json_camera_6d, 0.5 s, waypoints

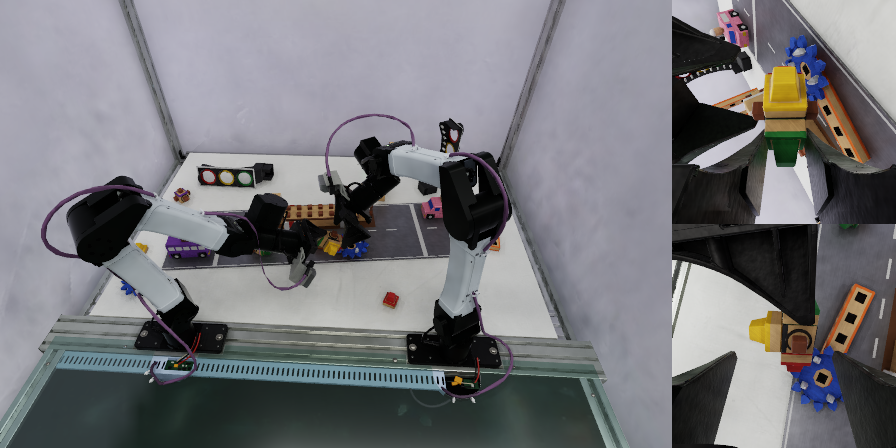R 10 18 977, -73 61 31, -21 -63 75, 86. L -39 37 994, 83 18 53, -48 73 49, 31. Camera 819, -1 -73 -69
{"right": {"position": [0.010, 0.018, 0.977], "rotation": [-0.648, -0.484, -0.589, -0.207, -0.632, 0.747], "gripper": 0.086}, "left": {"position": [-0.039, 0.037, 0.994], "rotation": [0.300, 0.662, -0.687, -0.476, 0.728, 0.494], "gripper": 0.031}}

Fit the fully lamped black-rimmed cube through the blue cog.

{"right": {"position": [-0.007, 0.043, 0.990], "rotation": [-0.649, -0.519, -0.556, -0.169, -0.615, 0.770], "gripper": 0.086}, "left": {"position": [-0.039, 0.037, 0.994], "rotation": [0.301, 0.653, -0.695, -0.476, 0.734, 0.484], "gripper": 0.000}}
